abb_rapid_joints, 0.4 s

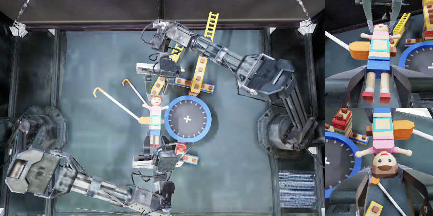R joints -35 43 -32 58 105 -128, 113 20 156, -88 15 -45, 4 97 25, 35. L joints -22 36 -18 54 107 -105, -4 24 160, 90 11 -43, 0 -97 -25, 30. Camera 0 -7 853, 11 1 -99, 0 -100 -1
T_ROB_R: MoveAbsJ [-34.7,43.0,-32.3,58.4,105.3,-128.2], vmax, fine, tool0;
T_ROB_R: g_MoveTo 34.8;
T_ROB_L: MoveAbsJ [-22.3,36.0,-17.6,54.4,106.7,-105.2], vmax, fine, tool0;
T_ROB_L: g_MoveTo 29.9;

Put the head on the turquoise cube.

T_ROB_R: MoveAbsJ [-31.3,43.2,-32.8,60.6,106.2,-127.9], vmax, fine, tool0;
T_ROB_R: g_MoveTo 0.0;
T_ROB_L: MoveAbsJ [-18.7,36.3,-18.3,57.0,107.0,-104.9], vmax, fine, tool0;
T_ROB_L: g_MoveTo 0.0;
